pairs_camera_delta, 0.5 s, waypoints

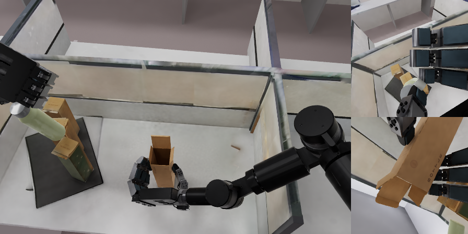R -40 174 967, 12 -84 53, 99 16 3, 53, tips -107 -57 137, -125 -131 135, -90 -138 135, -66 -156 128. L -392 -56 716, -29 -1 96, 94 -16 28, 0, tips -112 76 121, -89 86 111, -54 88 103, -34 108 97. Camera 1032, 0 -59 -81

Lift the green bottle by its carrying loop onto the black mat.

R: position x=+2 y=-1 z=+0 rotation rx=+0.0 ry=+0.1 rz=-0.1 grip=-2 thumb thumb_x=+0 thumb_y=+0 thumb_z=+0 index index_x=+0 index_y=+0 index_z=+0 middle middle_x=+1 middle_y=+1 middle_z=+0 ring ring_x=+0 ring_y=-1 ring_z=+0 | L: position x=-94 y=+7 z=-32 rotation rx=+2.3 ry=+7.4 rz=+0.1 index index_x=+0 index_y=+1 index_z=+1 ring ring_x=+0 ring_y=+0 ring_z=+0
